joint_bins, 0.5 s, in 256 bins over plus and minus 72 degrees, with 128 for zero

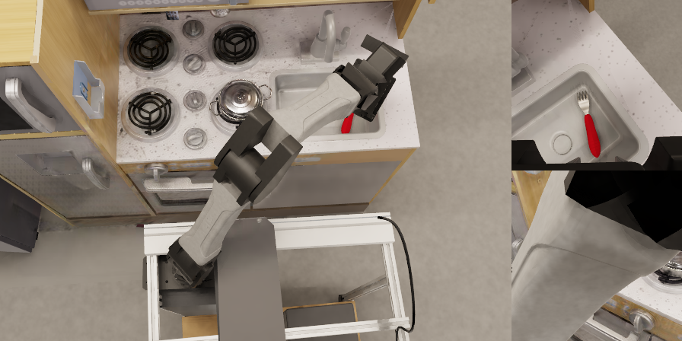R joints -50 124 98 -33 -7 -13, 328 -376 60, 41 -31 -86, -58 -82 2, 39. Camera -141 -126 1128, 30 -2 -95, -6 -100 0

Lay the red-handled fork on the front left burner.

127 143 148 115 124 115 136
